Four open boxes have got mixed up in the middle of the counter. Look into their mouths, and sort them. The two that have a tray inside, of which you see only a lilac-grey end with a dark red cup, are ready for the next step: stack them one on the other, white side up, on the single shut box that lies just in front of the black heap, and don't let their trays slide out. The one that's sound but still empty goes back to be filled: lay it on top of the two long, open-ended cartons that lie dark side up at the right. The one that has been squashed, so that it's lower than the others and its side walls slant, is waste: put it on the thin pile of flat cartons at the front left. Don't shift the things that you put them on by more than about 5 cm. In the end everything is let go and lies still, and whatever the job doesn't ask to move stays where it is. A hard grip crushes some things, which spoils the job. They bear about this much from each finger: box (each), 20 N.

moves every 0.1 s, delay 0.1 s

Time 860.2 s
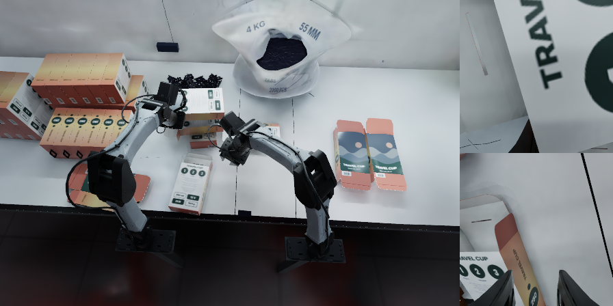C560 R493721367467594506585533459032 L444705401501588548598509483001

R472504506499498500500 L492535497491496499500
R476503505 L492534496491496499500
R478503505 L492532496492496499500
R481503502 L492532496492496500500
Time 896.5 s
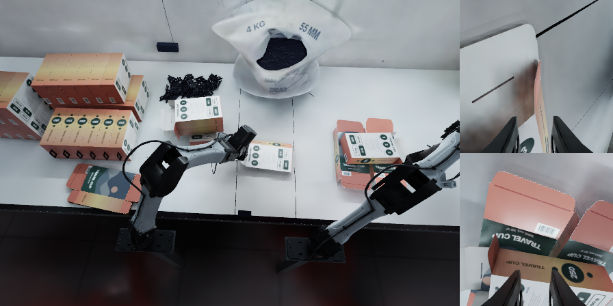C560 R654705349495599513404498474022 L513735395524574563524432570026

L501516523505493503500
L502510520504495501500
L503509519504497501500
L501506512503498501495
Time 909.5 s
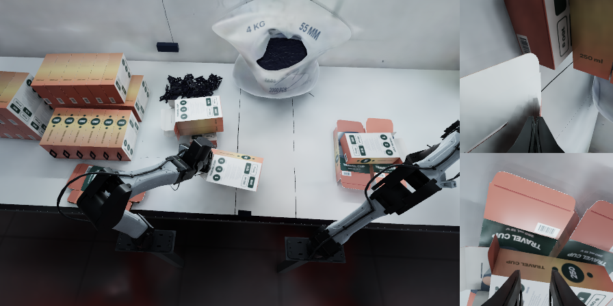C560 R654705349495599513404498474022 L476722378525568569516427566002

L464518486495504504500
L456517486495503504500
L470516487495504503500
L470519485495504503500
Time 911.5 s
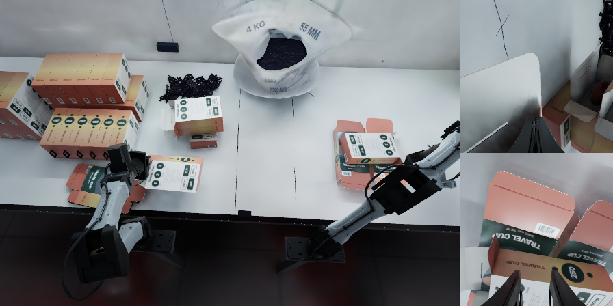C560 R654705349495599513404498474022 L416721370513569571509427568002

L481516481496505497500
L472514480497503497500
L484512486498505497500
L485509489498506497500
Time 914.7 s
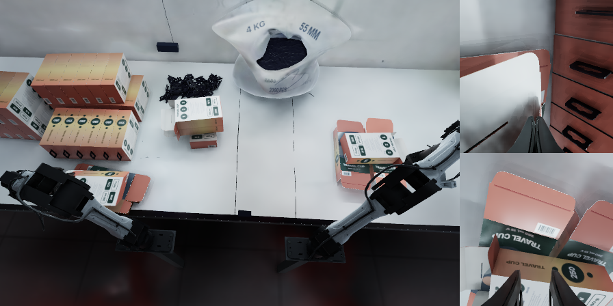C560 R654705349495599513404498474022 L342731358508572568506431572002

L507519499503501494500
L509521498502501493500
L511520498502501492500
L512518498502501492500
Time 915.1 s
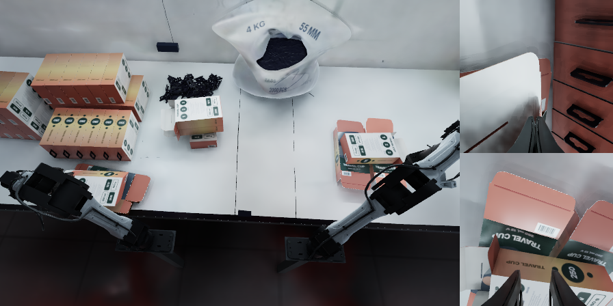C560 R654705349495599513404498474022 L340732358507572569507431572002

L512517498502501492500
L512517498502501492500
L512517498502501492500
L512517498502501492500
L511514497502501494500
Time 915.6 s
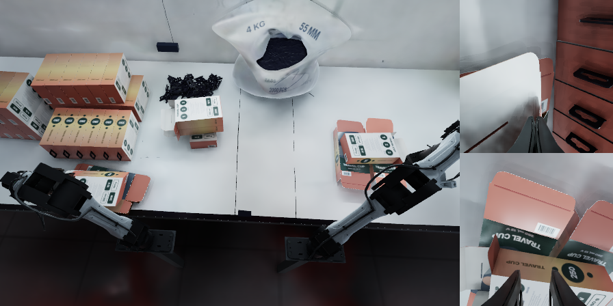C560 R654705349495599513404498474022 L341734358510572569505430572002

L507507498502501496500
L503502500
hold
hold
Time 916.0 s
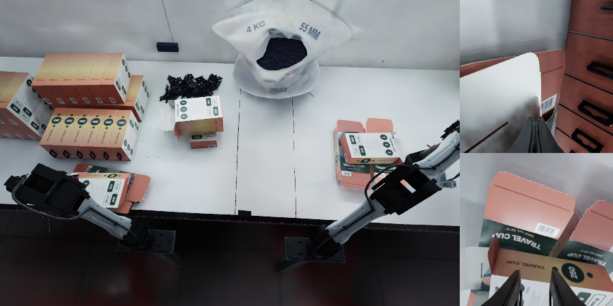C560 R654705349495599513404498474022 L343736358512570570503429570002

hold
hold
hold
L500501499499500500522
L500501499499500500522
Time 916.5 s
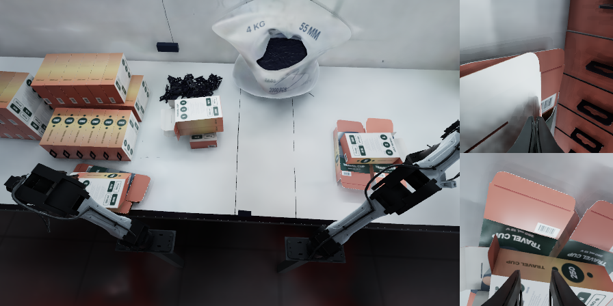C560 R654705349495599513404498474022 L343736358513570571503429570007

L500500499500500500512
hold
hold
hold
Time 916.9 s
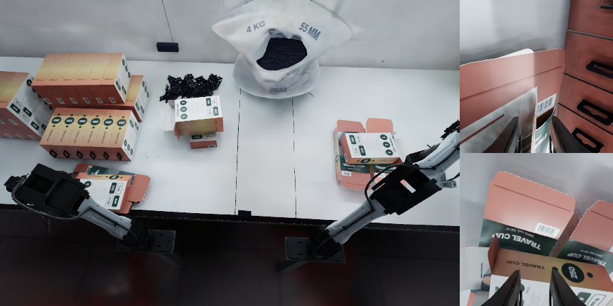C560 R654705349495599513404498474022 L343736358513570571503429570023

L496493493
L491486485
L484469482500500503527
L477454485502501507527
L480438491502502508513
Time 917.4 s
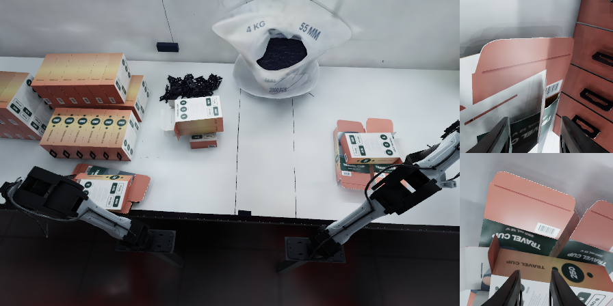C560 R654705349495599513404498474022 L343732352517571569497431572043

L483427495503502509500
L485424498503502511500
L486423498503501512500
L489444500503501511500
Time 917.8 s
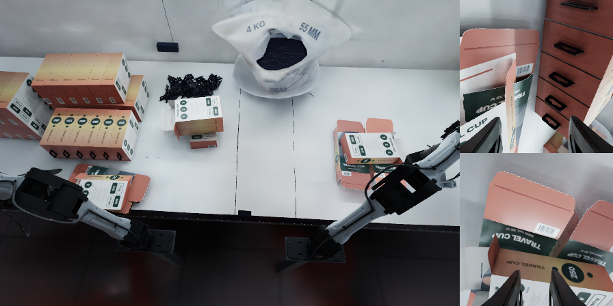C560 R654705349495599513404498474022 L340712349518570569497431572050

L490465501503500511500
L494479501502500508500
L497482501501500506500
L497482501501500506500
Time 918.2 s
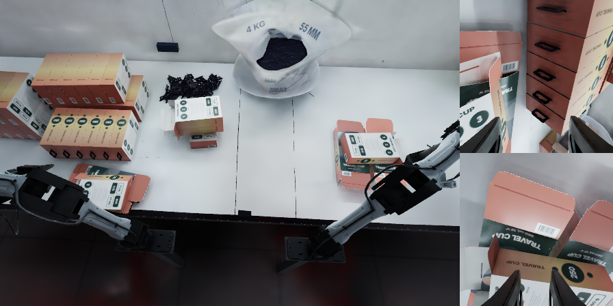C560 R654705349495599513404498474022 L338708349516570569499430571050

L496482501501500507500
L497484501501500506500
L498488501501500504500
L499495500
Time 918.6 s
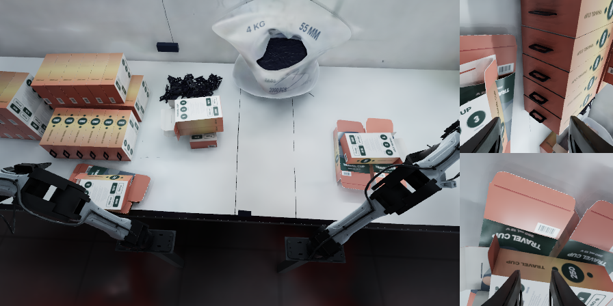C560 R654705349495599513404498474022 L338704349513570570502429570050

hold
hold
hold
hold
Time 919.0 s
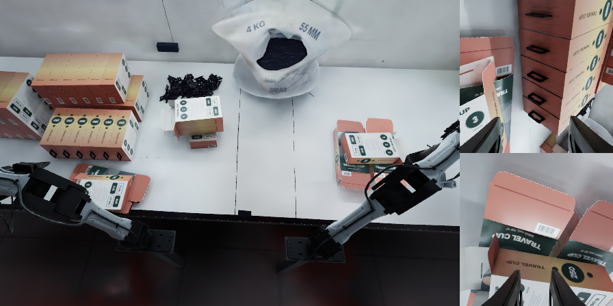C560 R654705349495599513404498474022 L337703349512570570503429570050

hold
hold
hold
hold
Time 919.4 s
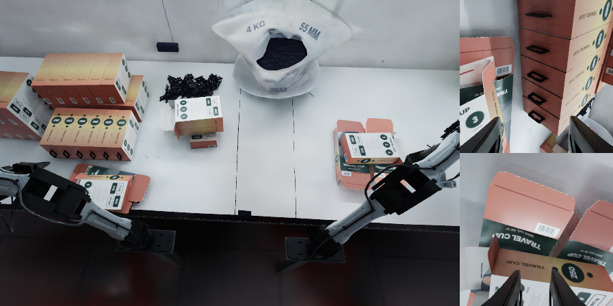C560 R654705349495599513404498474022 L337703349512570570503429570050

hold
hold
hold
hold
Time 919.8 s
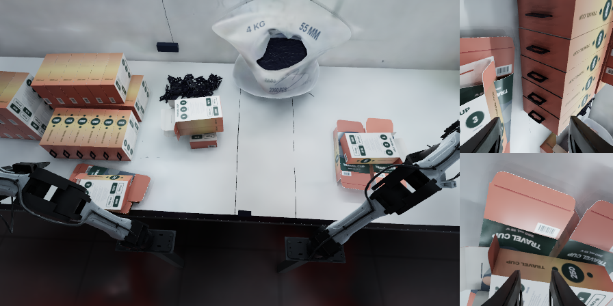C560 R654705349495599513404498474022 L337703349512570570503429570050

done
